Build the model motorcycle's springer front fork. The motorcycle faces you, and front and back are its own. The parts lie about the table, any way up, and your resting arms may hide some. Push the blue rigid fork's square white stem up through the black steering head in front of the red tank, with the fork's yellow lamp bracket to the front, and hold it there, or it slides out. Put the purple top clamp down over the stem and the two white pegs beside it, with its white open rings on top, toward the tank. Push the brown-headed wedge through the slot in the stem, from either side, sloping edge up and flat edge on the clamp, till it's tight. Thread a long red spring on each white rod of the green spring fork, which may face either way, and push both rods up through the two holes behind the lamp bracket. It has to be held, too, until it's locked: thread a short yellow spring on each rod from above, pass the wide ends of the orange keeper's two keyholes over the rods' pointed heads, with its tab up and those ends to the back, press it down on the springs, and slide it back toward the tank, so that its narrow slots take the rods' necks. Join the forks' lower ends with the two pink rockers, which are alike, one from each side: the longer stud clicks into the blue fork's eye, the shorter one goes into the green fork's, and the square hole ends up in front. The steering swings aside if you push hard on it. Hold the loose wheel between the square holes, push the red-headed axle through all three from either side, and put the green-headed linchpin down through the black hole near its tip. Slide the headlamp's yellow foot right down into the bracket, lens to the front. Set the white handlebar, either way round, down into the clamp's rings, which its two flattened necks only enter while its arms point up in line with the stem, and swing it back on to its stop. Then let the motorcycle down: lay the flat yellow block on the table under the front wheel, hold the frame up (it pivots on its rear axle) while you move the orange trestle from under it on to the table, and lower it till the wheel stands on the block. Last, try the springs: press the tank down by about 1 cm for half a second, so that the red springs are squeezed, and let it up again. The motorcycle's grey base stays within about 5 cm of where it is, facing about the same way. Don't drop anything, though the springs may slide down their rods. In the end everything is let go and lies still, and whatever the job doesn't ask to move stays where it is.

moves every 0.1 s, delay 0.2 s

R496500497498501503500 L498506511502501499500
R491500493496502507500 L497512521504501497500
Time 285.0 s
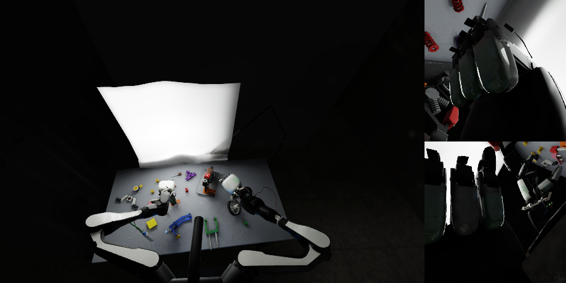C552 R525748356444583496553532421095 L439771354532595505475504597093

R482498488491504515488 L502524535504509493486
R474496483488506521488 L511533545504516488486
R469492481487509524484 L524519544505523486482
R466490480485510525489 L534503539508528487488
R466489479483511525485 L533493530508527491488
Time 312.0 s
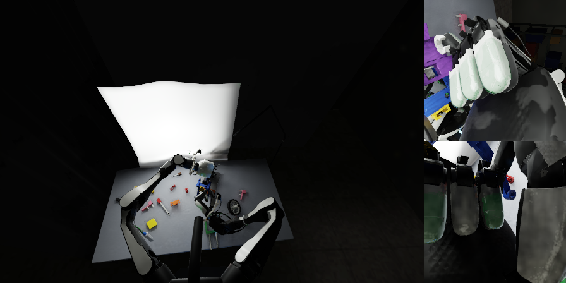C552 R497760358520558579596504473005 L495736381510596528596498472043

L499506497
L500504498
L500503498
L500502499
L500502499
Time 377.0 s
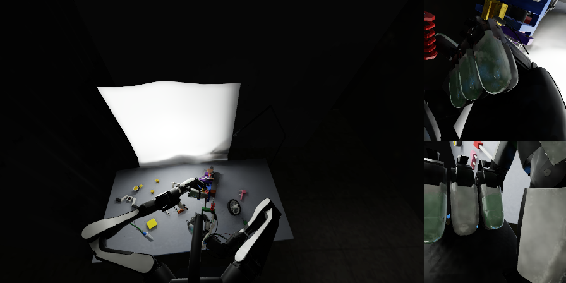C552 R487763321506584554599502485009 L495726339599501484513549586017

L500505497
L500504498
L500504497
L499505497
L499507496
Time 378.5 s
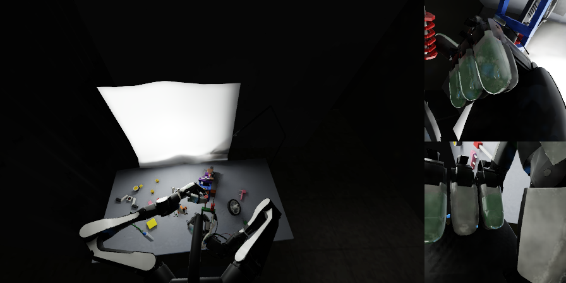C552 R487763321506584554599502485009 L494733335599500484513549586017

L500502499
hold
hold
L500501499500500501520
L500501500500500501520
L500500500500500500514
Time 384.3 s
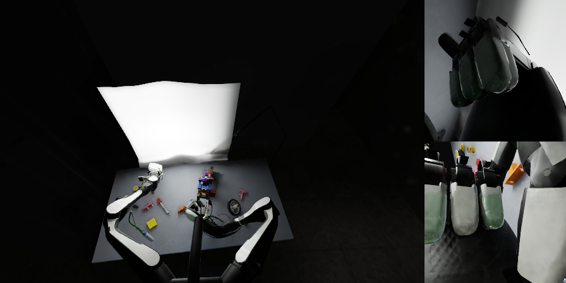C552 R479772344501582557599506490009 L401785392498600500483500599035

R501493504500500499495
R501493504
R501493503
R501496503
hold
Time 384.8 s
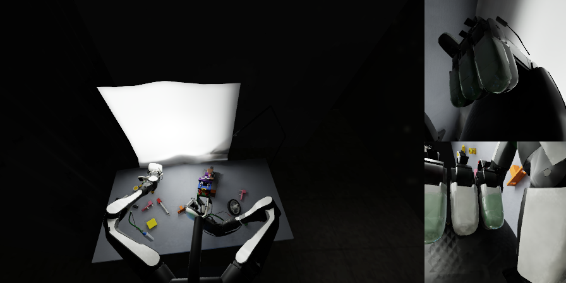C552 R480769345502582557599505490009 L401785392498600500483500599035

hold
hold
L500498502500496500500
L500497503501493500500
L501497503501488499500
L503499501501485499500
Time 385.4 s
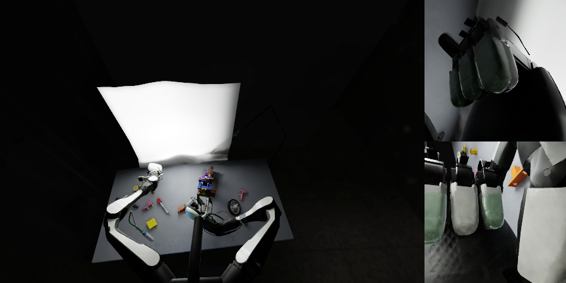C552 R480768345502582557599505490009 L400785392497600499480500598035

L504500500500486499500
L504501500500488499500
L503501500500492499500
L502502500500495499500
L502501501
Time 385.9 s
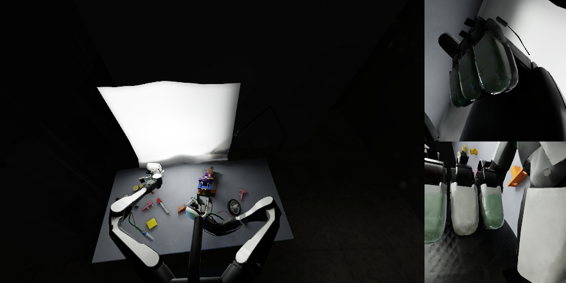C552 R480768345502582557599505490009 L400785392498600500459499591035

hold
hold
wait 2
L500509499
L499516499
L499515498
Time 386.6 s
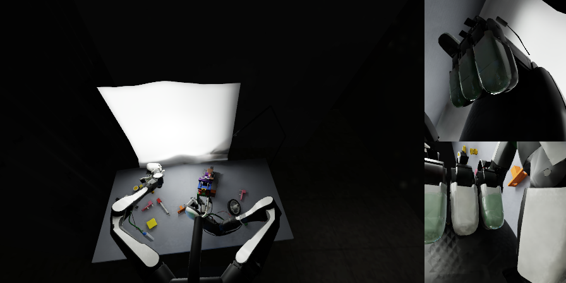C552 R480768345502582557599505490009 L401785392500600500456499590035

L500513499
L500512500
L500512499
L501508499
L501507499
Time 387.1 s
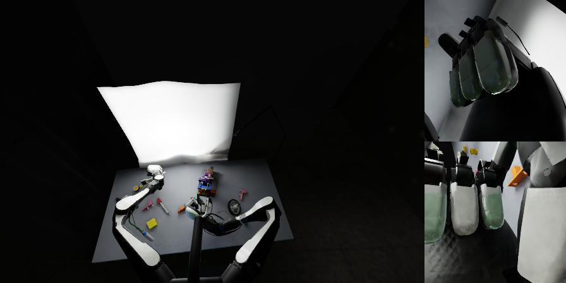C552 R480768345502582557599505490009 L401791392500600500456500590035

L500508499
L499509499
L499509499
L500506500
L500503500499501501463
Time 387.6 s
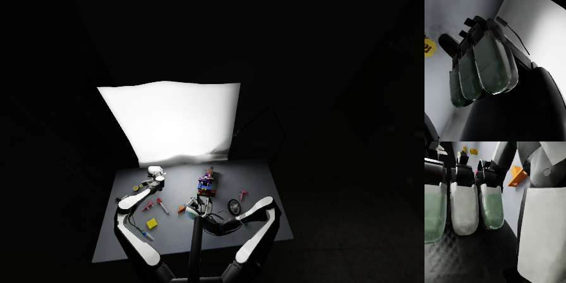C552 R480768345502582557599505490009 L401795392500600500456500590035

L500501500500501501463
L500500500500500500478
L500501499500500500485
L500501499500500500485
L500500499500500500485
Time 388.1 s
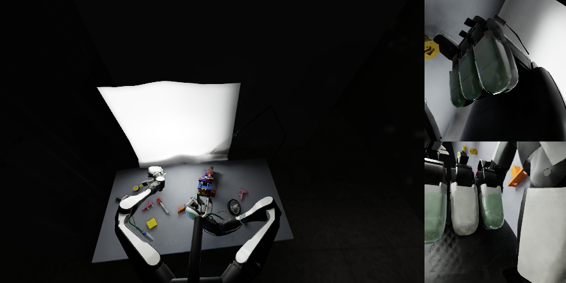C552 R480768345502582557599505490009 L401796392499600500457499590018

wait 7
L500488500
L501476500
L517460496496505498490
L532451490492510495490
L549452487492514491490
L555456484492517490490
L559459483493520489490
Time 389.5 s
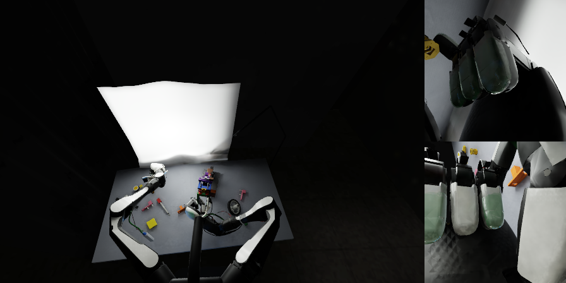C552 R480768345502582557599505490009 L409781389500600491467509594018

L561460484495521489490
L561460485496522490490
L563460486496523490490
L563459487497523490490
L563458488498523491490
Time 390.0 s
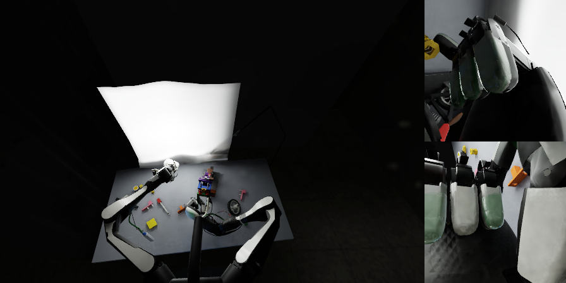C552 R480768345502582557599505490009 L438761381508597477506522597018

L562458488498523492490
L561458488497523493490
L561459487496524495490
L561459486496524496490
L561464483495523497490
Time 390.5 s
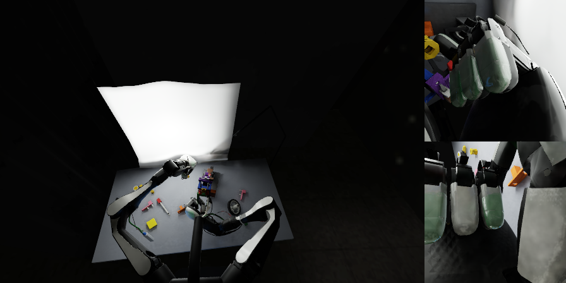C552 R480768345502582557599505490009 L466741374508595469547524585018

L561468481495523499490
L551484479494519502490
L542496478494516503490
L524506483496510502490
L510511490498503501490
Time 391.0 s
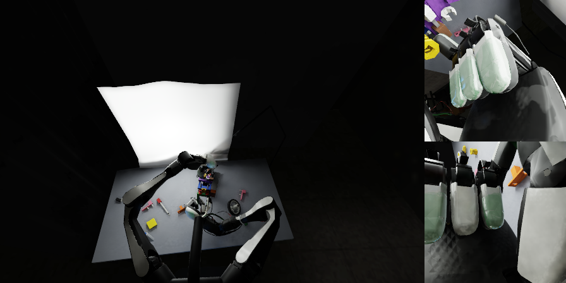C552 R480768345502582557599505490009 L493728365496591460575529559018

L501508497
L499503500
hold
hold
hold
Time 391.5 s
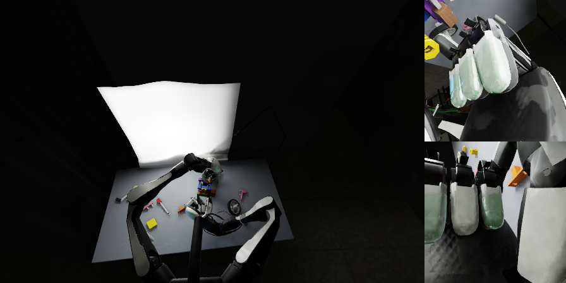C552 R480768345502582557599505490009 L497731361492590457578532554018

L499503500
L499505498
L499505498
L499505498
L499505498
L499505498
L499505498
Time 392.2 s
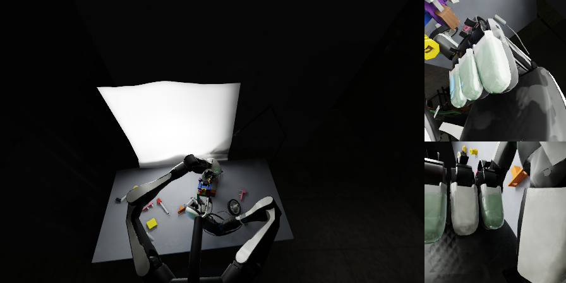C552 R480768345502582557599505490009 L497733361493590458578532554018

L499506497
L499507496
L499507497
L499507497
L499506498
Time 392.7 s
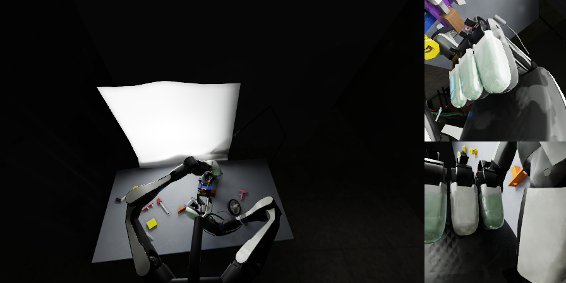C552 R480768345502582557599505490009 L497735359493590457578532554018

L499506497
L499506497
L499505497
L499506497
L499507497
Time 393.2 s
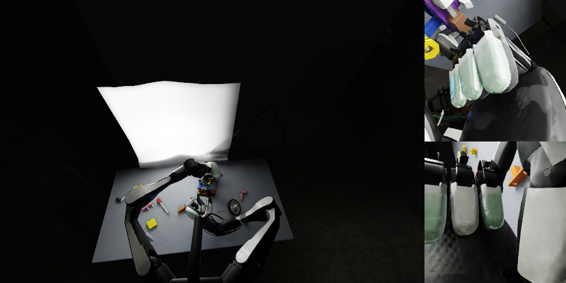C552 R480768345502582557599505490009 L496738358493590457578532554018

L499506498
L499503499
hold
hold
hold
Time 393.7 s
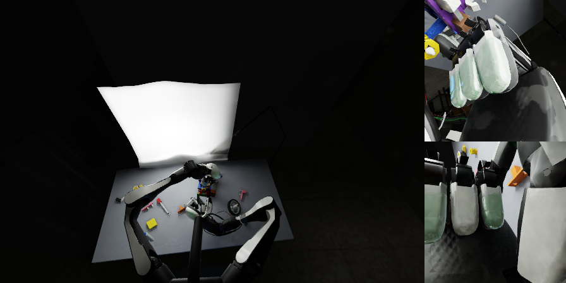C552 R480768345502582557599505490009 L496740357493590457578532554018

L499501500500500500519
L499501500500500500519
L500501500500500501513
L500500500500500500509
L502489505500500500507
L503480509500500500506
L495467515501497499505
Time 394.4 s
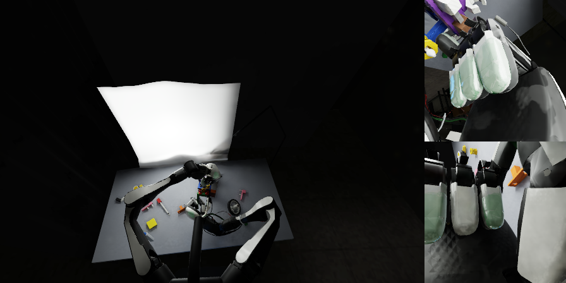C552 R480768345502582557599505490009 L496740357492590457578533554027

L485461518502493498500
L462483515505486495506
L443509510507480493506
L435532509507480494507
L439539513507482494507
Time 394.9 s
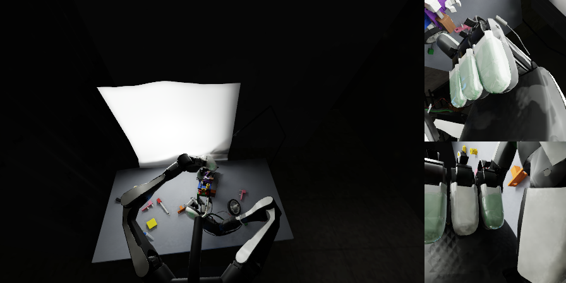C552 R480768345502582557599505490009 L489729363503592462572525565028

L444542516506484495507
L446543517507485496506
L443543519508486498507
L440541520508487500506
L438537519508489502506
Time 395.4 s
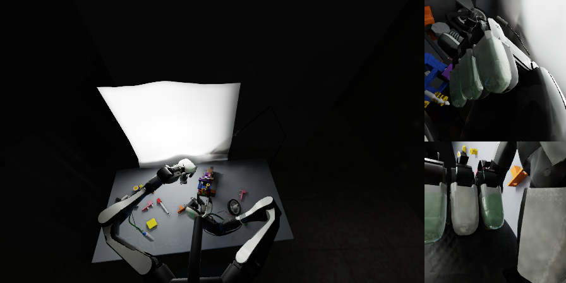C552 R480768345502582557599505490009 L462748371519595476553511584032

L436535517509492503506
L434532513509494505506
L432529511509496506505
L431525506509501507505
L432523502508503507505
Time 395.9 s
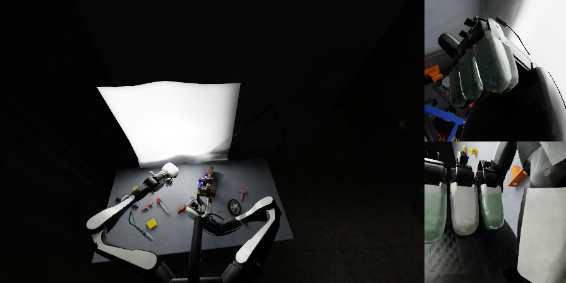C552 R480768345502582557599505490009 L434766378517598493542500591034

L430521495506513513505
L433520489504516513500
L449521484501515509500
L465522482498513504500
L483519489498509502500
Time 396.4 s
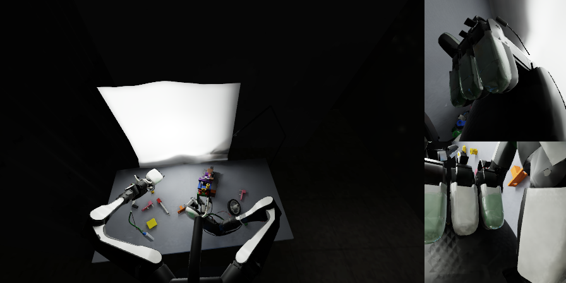C552 R480768345502582557599505490009 L403778375503600500555498584035

L494516494499505501500
L500509499
L500504500
hold
hold
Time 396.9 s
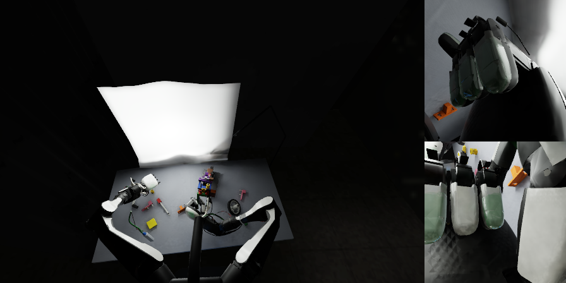C552 R480768345502582557599505490009 L396785371500600498564502577035

hold
L500508500
L500515500
L501515498
L501513499
L501512500
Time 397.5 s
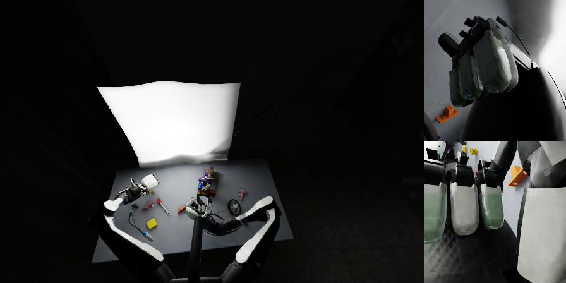C552 R480768345502582557599505490009 L396788371499600499564501577035

L500511500
L501509499
L501508500
L500508500
L500508500
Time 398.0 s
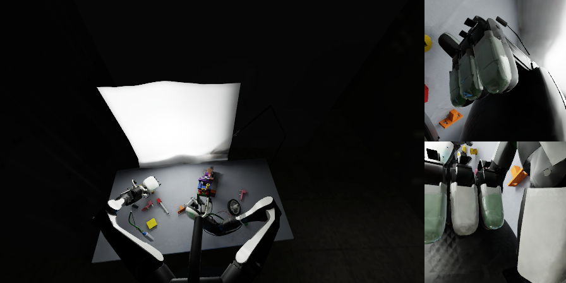C552 R480768345502582557599505490009 L396793371500600498564501577035

L500509499
L500506500
L500503499499499499463
L500500500500499499463
L499500501500500500478
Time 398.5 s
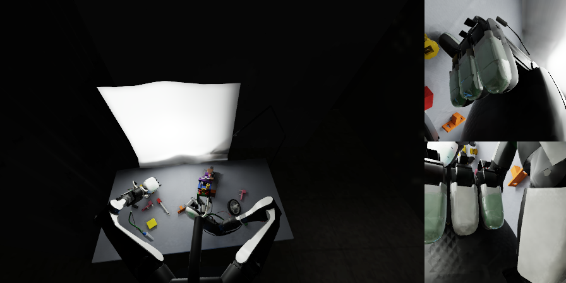C552 R480768345502582557599505490009 L396796371500600498564501577030

L500500500500500500485
L500500500500500500485
L500500500500500500485
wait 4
L501489501
L502478502501499500490
L519467511502490497490
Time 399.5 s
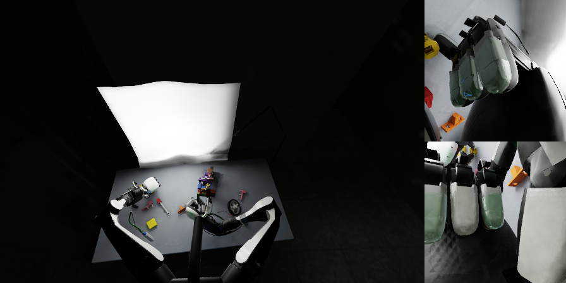C552 R480768345502582557599505490009 L396796371500600498563502577018

L535461517502482495490
L554463511498483492490
L562469501493486490490
L566472494490492491490
L569472489487497491490
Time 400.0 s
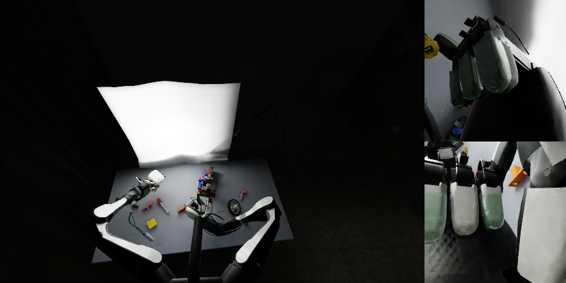C552 R480768345502582557599505490009 L411780376507600499546498589018

L564468489488504494490
L565465486487506491490
L562460487488509492490
L555457491490512496490
L552452493492513497490
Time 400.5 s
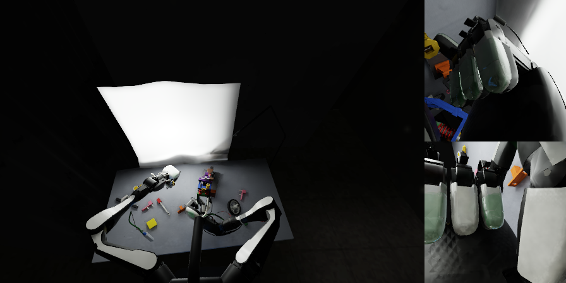C552 R480768345502582557599505490009 L440765372518596480546510588018

L549450496493515499490
L548448498494516502490
L549447499495517504490
L553452497496518506490
L556456494496517508490
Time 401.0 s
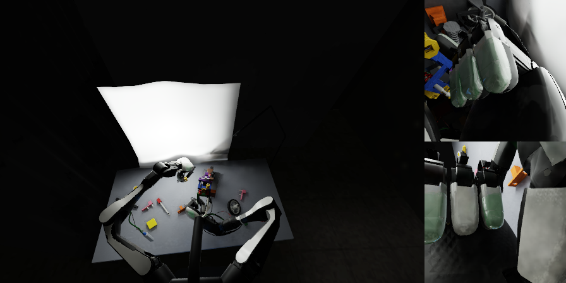C552 R480768345502582557599505490008 L463742369513592463564520574018

L551476488496515508490
L545492483497514507490
L525506485498509505490
L510511491499504503490
L501507496
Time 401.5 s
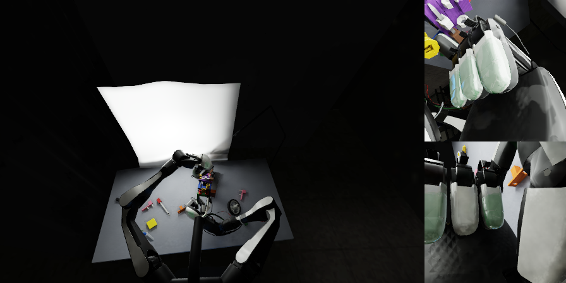C552 R480768345502582557599505490008 L486728364494590457578531555018

L499503499
hold
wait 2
L500502498
L500505497501499499490
L500506496
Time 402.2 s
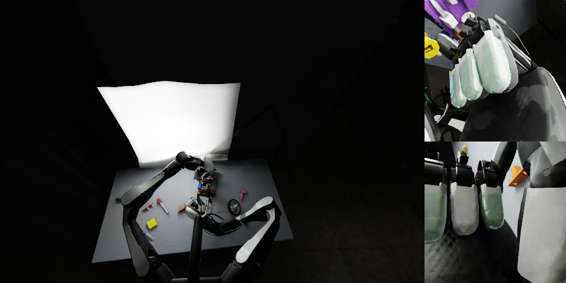C552 R480768345502582557599505490008 L487731363491590457578534553018

L499507497
L499506497
L499505497
L499506497
L499507497
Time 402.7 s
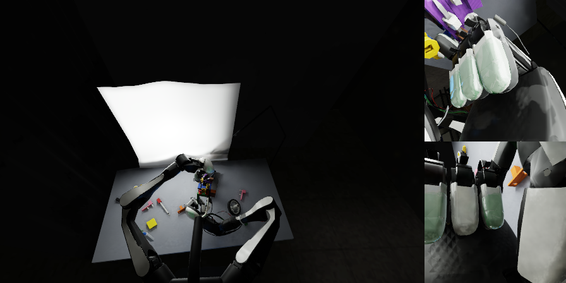C552 R480768345502582557599505490008 L487733362492590457578532554018

L499508497
L499509497
L499508497
L499506497
L499506497
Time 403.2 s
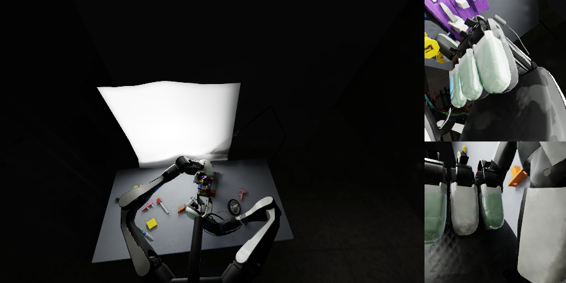C552 R480768345502582557599505490008 L486736360492590457578532554018

L499506497
L499507497
L499508496
L499508497
L499507498
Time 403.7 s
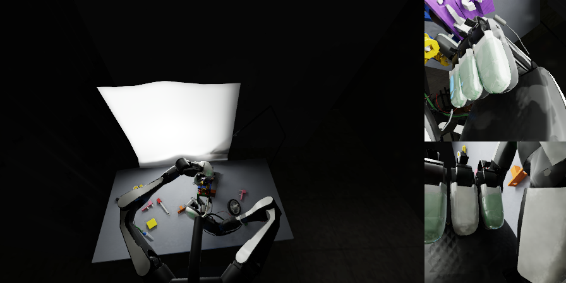C552 R480768345502582557599505490008 L486738359492590458578532554018

L499502500
hold
hold
L500500501500500500519
L500500501500500500519
L500500500500500500513
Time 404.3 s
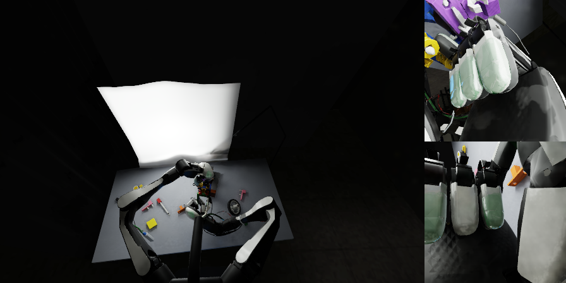C552 R480768345502582557599505490008 L486740358492590457578533554018

L500500499500500500509
L502490504500500500507
L503480509500500500506
L501468517504497501505
L498461522507494501500
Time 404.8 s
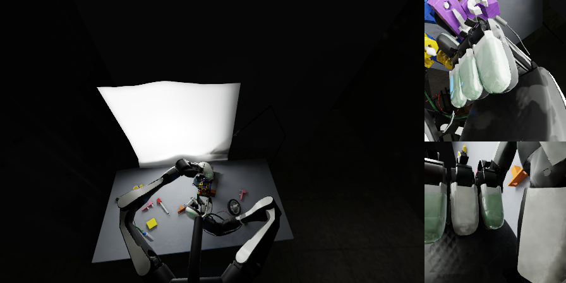C552 R480768345502582557599505490008 L486739359491590457578533554027

L490482525514489502505
L483505525520484502505
L482527524520485500505
L485534525519488496505
L490541526516492491505
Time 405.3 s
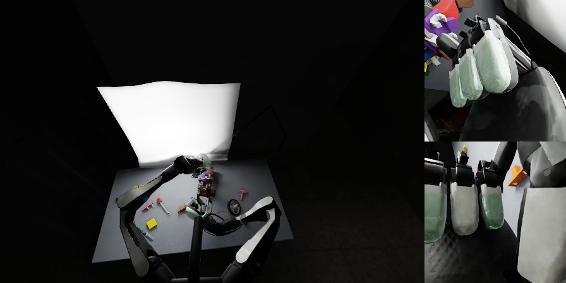C552 R480768345502582557599505490008 L483731371497597476565520573028

L491544527514496488505
L488546523510499487505
L485545520507502487500
L481546511503506487500
L476547504500509488500
